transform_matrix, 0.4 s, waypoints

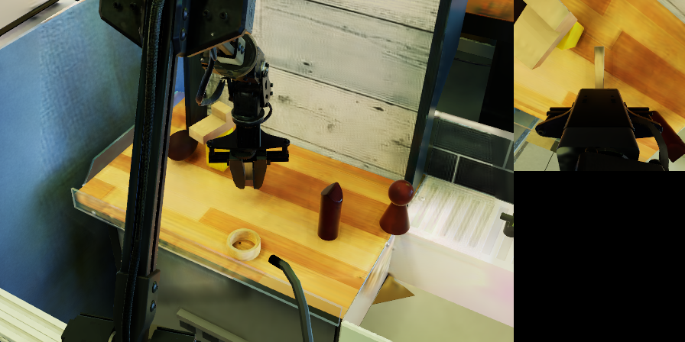R 349 117 45, 0 0 -100, 54 -84 0, 10. Camera -192 -222 604, 65 39 -65, 52 -86 0
matrix: 0.842 0.539 0.004 0.349 0.539 -0.842 -0.002 0.117 0.003 0.004 -1.000 0.045; gripper: 0.010

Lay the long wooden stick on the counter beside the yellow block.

matrix: 0.844 0.536 -0.001 0.347 0.536 -0.844 0.005 0.119 0.002 -0.005 -1.000 0.029; gripper: 0.000
